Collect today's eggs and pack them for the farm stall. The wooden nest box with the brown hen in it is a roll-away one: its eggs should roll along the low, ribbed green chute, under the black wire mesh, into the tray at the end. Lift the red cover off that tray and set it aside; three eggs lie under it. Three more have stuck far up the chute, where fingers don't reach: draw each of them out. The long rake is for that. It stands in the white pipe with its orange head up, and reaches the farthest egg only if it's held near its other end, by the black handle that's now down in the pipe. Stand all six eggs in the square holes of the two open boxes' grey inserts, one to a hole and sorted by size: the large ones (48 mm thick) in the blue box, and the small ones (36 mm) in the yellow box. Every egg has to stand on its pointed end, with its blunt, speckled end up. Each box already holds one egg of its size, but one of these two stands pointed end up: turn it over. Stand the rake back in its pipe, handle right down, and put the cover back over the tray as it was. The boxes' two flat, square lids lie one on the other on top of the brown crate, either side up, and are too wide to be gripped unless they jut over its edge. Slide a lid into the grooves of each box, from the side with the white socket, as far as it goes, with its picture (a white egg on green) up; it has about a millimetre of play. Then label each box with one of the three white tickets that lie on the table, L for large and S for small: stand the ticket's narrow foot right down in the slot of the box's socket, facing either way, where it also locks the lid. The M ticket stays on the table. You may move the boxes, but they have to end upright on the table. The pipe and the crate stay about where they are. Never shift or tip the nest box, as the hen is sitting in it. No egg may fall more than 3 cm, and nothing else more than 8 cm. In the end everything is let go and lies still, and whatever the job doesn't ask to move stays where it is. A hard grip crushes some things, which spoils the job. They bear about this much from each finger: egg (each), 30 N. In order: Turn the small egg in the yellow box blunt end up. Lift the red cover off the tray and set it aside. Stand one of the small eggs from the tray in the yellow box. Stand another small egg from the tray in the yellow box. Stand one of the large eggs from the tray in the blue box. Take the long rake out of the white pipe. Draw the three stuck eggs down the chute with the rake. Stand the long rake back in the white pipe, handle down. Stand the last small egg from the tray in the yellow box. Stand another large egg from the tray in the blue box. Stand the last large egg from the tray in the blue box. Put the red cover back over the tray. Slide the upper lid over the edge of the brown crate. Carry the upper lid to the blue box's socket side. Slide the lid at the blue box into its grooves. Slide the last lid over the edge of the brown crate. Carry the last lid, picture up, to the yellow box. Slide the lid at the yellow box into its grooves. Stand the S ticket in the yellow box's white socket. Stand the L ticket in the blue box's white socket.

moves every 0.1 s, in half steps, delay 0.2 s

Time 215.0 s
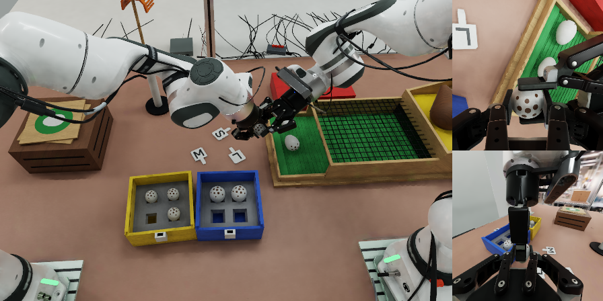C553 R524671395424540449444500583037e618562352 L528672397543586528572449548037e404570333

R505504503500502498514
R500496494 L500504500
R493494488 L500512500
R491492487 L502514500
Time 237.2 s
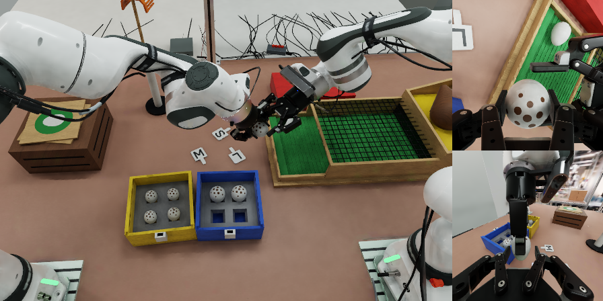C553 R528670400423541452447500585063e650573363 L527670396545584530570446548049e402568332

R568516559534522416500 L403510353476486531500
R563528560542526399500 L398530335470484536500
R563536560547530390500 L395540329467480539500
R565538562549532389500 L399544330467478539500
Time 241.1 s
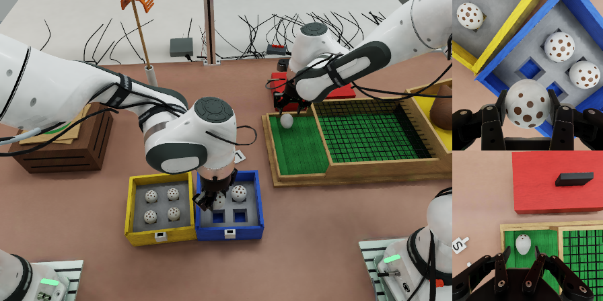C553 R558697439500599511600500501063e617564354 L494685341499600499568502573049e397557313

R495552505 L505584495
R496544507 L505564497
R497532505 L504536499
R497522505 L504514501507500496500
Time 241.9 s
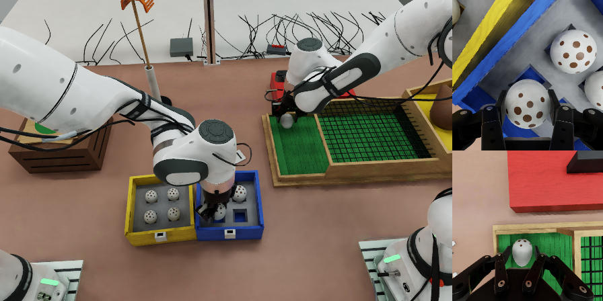C553 R558708440500599510600500501063e616569361 L494700341499600496568503573049e402562322

L502520500507500498500
L504524499507500498500
L505528497505498497500
L505528497505498497500
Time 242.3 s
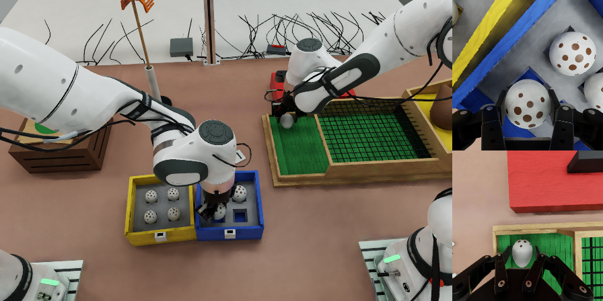C553 R558708440500599510600500501063e616569361 L494701341499600497568503573049e403563322

R498500500500500500485 L504522499505500497500
R498500500500500500485 L506518500505500497500
R500500500500500500486 L506512500505500495500
L508508500505500495500
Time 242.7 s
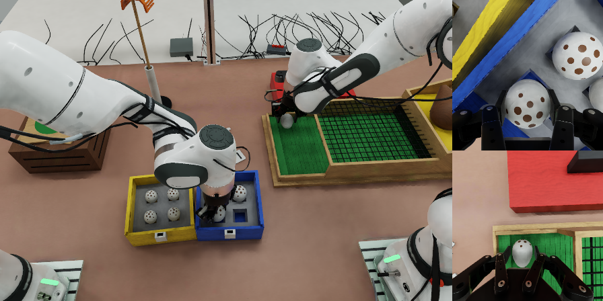C553 R558708440500599511600500501049e615569361 L494704341498600497568503573049e404564323

L506506500505500495500
L504504499505500497500
R500486500 L504504499507500498500
R500474500 L504504499507500498500
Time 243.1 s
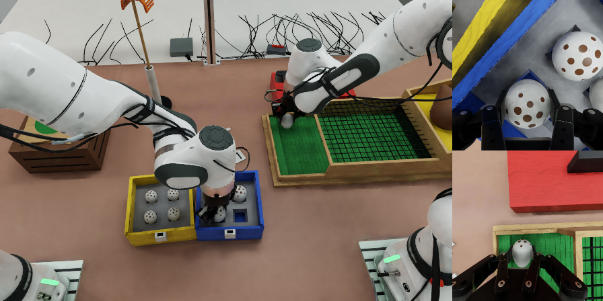C553 R558708440500599511600500501049e615569361 L494704341499600497568503573049e404564324

R500450500 L503504497505500497508
R501428496 L501504496502500499508
R504420491 L497504497500500500508
R506420483 L494504500
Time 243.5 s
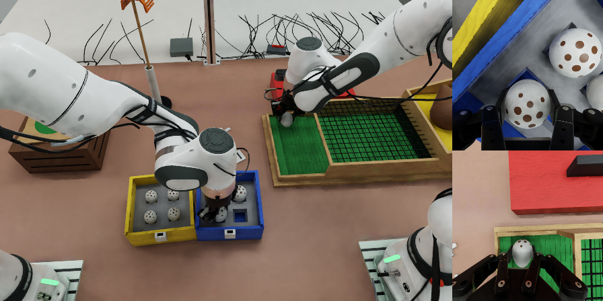C553 R557706442500599512600500501049e616568360 L495704341500600500568500573055e404564323

R509438480 L494502500
R510458478494498500500 L496502499
R510476478494498500500 L498498500
R510486476492496500500 L500494500
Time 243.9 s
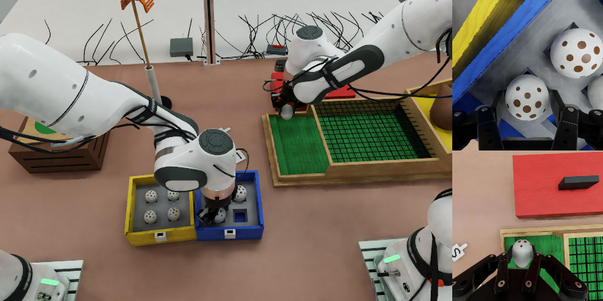C553 R557697443500599513600500500049e616566357 L495705341500600500568500573057e404564323

R510486476494496500500 L500482500
R510486478494496500500 L500470500
R509486482 L500442500
R508488484 L500414502
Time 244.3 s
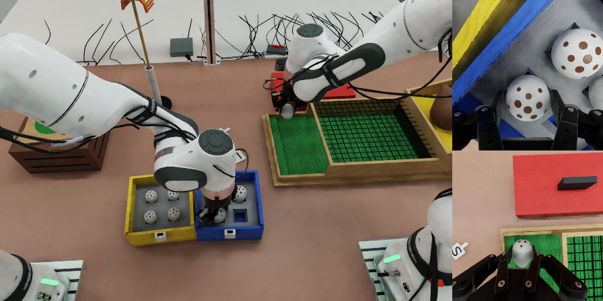C553 R557697441500599511600500501049e617565356 L495704340500600500568500573057e404564323

R507490487 L495388503
R504494493 L491374504
R501498496 L487388503
L485410500
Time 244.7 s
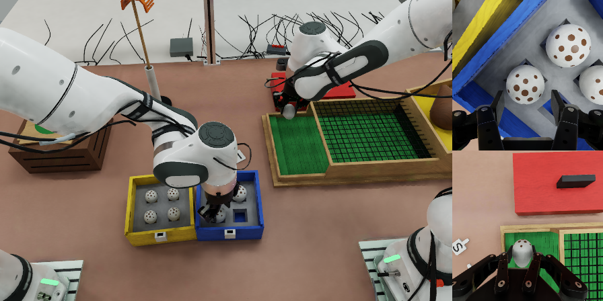C553 R558695440500599511600500502049e617564354 L496695341501600499567500574057e401561319

R498504501 L486442498
R497504503 L487466495
R497502503 L487480493
R497502503 L487484493494502500500
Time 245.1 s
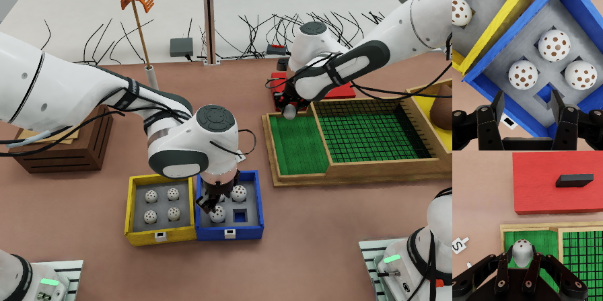C553 R558695439500599510600499502049e617563354 L496685342501600502567498574057e398557313

R497502503 L489484493496502501500
R497502503 L489484493
R497502503 L489486495
R497502503 L490486498
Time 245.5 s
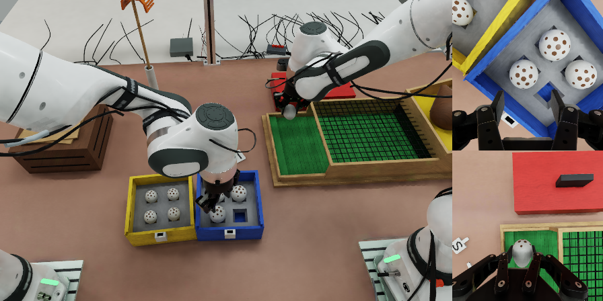C553 R558695439500599510600499502049e617563354 L496685341501600500567499574057e397557313

R497502503 L492490498
R497502503 L494494499
R497502503
R497502503
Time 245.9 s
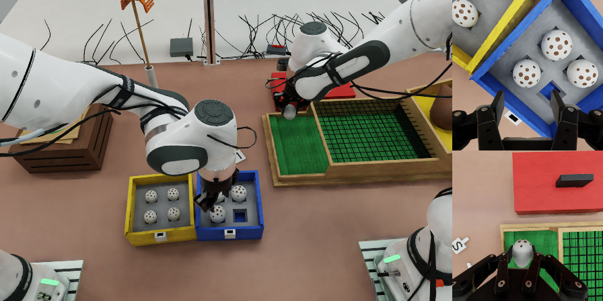C553 R558695439500599510600499502049e617563354 L495683341500600500568500573057e396556312

R497502503
R497502503 L502504500
R497502505 L504502501
R497502503 L504502501
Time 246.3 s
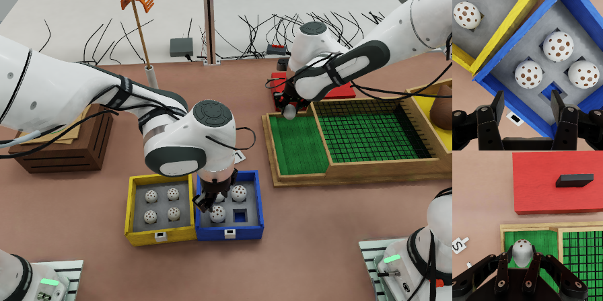C553 R558695439500599511600500502049e617563354 L494683340500600500568500573057e396555311

R497502503 L504502501
R497502503 L504502501
R497502503 L504502501
R497502503 L504502501
R497502503 L504502501
L504502501
L504502501
L504502501
L504502501
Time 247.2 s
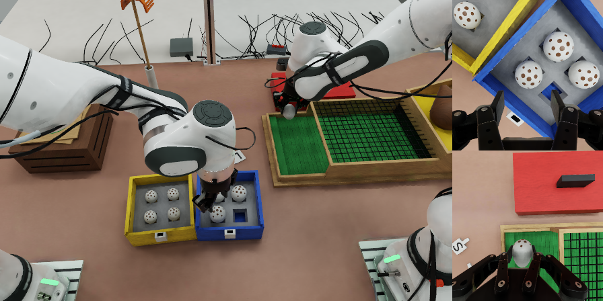C553 R558696440500599510600500502049e617564354 L494683340500600500568500573057e396555311

R499496496500492500500
R498492493500482500500
R494484484500456500500
R490476475498436500500
R488468466498416500500
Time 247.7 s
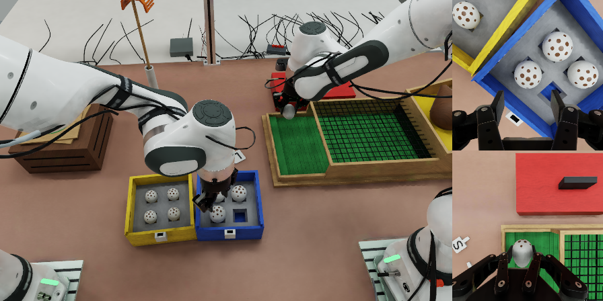C553 R556695439499599510599500515049e618564354 L494683341500600501568499574057e396555311

R492460459499406498500
R498456452500398498500
R503452447501396496500
R509452442500394494500
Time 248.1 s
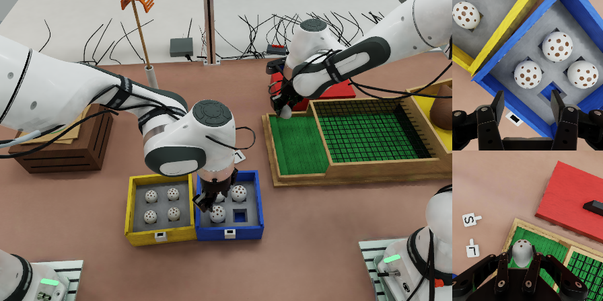C553 R551691437492599508580502560049e620563353 L494683341500600500568500574057e396555311

R511452441500394492500
R509452440502394492500
R509454440501394494500
R506458437500398498500 L510492517503502497506
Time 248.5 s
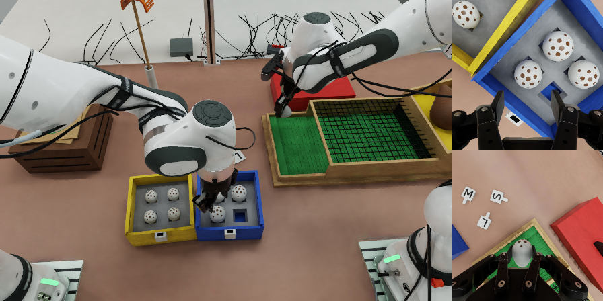C553 R548686432489599504542501591049e622561351 L494684340500600500568500574057e396556311

R504460437499404504500 L519484532506504493506
R494462428496418524500 L536468569512510486506
R485466422490430539500 L550454602520514480500
R477470412483446558500 L564438636525518473500
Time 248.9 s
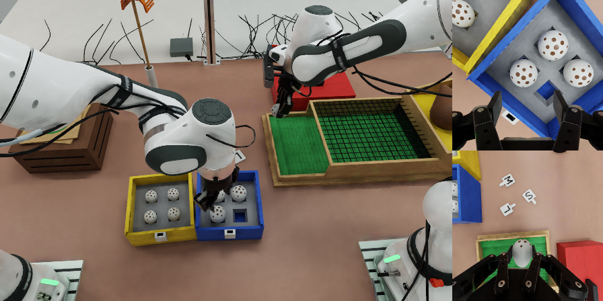C553 R543680424481598496492503600049e626559348 L497682344504600502568496573063e396556312

R470476408478456571500 L572430655528522470500
R461480403471462579500 L578428662531524469500
R449482402466464586500e605554572 L581428665531524469500
R437480407463466588500e616586602 L581436653528522470500
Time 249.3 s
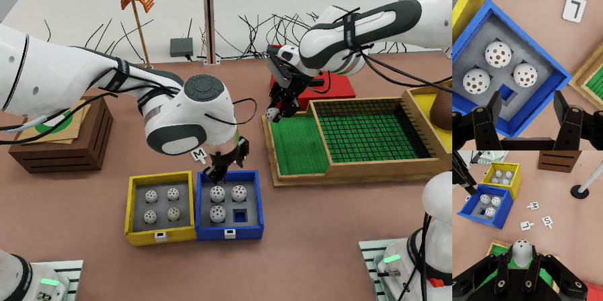C553 R537675412452585478465505594049e633559349 L507671365521597515572475565063e396557315

R433476417464470586500 L577442642528522472500
R441476433469476571500 L563456609522518479500
R449470450475482558500 L549466581516514486500
R466466473484490539500 L532480545510510492500
